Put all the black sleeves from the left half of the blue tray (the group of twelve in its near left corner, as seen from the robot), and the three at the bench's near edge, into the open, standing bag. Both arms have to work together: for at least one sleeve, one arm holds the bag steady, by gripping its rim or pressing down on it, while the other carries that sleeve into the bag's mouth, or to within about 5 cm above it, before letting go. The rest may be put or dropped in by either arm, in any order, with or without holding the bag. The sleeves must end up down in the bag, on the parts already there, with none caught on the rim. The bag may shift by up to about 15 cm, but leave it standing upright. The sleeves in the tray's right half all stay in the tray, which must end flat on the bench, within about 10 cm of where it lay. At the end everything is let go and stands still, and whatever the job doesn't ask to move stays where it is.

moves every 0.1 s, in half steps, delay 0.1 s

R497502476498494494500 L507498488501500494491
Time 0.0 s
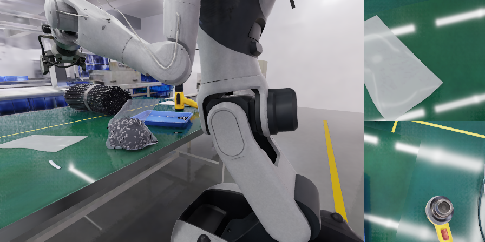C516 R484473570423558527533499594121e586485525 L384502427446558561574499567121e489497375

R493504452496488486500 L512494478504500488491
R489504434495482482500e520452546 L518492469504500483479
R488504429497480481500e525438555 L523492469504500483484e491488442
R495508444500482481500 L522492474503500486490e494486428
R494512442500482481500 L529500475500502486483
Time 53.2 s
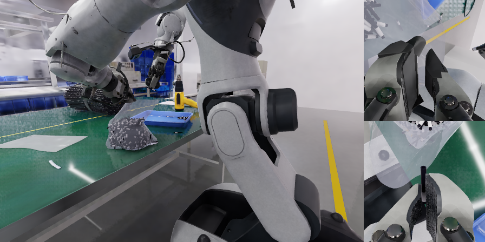C516 R464518429473591468454518587003e501411508 L450525414527550582517414547000e493462322

R480514465495488503498e488540496
R483516473498496501498e488548500
R481518467496498500498
R482514471
R495508484
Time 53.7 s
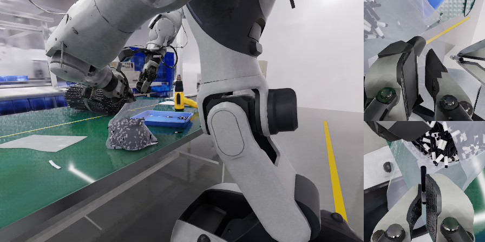C516 R458521420473588462447519583003e498419505 L450525414527550582517414547000e493462322

R500504496e499514503
R502502499500500500517e500514507
R501500497499500498517
R499500498500500500513
hold
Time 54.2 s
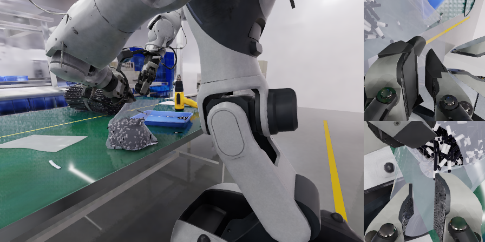C516 R458522419474589462447520582017e498421504 L450525414527550582517414547000e493462322

hold
hold
hold
R508472509
R515444519
R506456517
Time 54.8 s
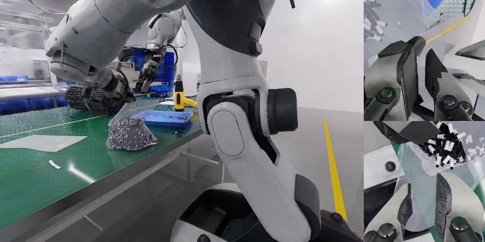C516 R459521419474589462446520582018e498421505 L450525414527550582517414547000e493462322

R498482511e507498519
R499498506e503510512
hold
hold
hold
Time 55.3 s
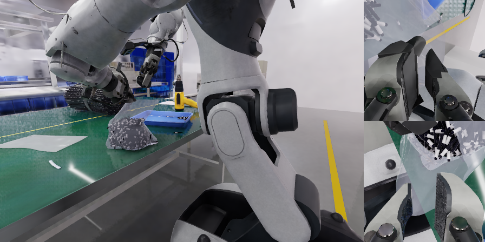C516 R460515421473588462446519582018e500418508 L450525414527550582517414547000e493462322

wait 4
R515502524502498499500
R531504549503496498500
R537508566507492496500
R535510570508490495500e525486543
R529512564511490495500e521490537
R528516563510490494500
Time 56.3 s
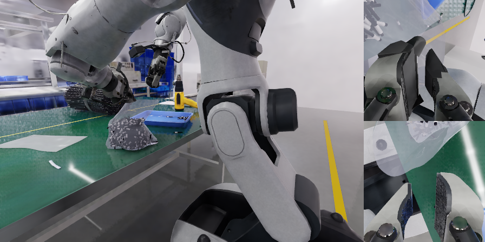C516 R467517433479591465442517580018e504415516 L450525414527550582517414547000e493462322

R531518563510488494500
R527518565511490495500
R528520563511490495500
R529524564511490495500e518498524
R528526563511490495500e516502525
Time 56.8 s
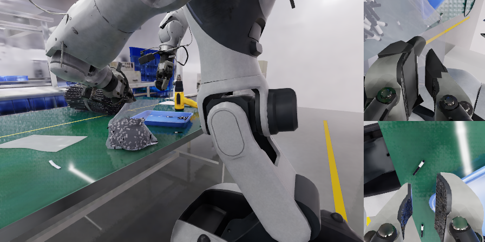C516 R475521448486595471435513575018e508412522 L450525414527550582517414547000e493462322

R529528560511490495500
R531534561511490495500
R528532558511490495500
R528534556511490495500
R528538556512490497500e506512513
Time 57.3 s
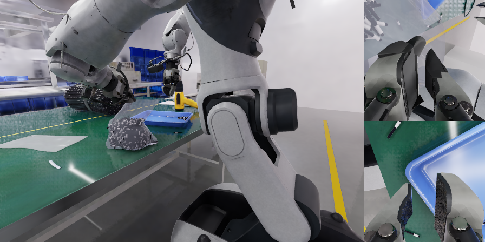C516 R481528461492597478429509570018e511411525 L450525414527550582517414547000e493462322

R527538554511490495500e504516514
R530546547510490494500
R528552548511490495500
R528550544511490495500
R526554538511490495500
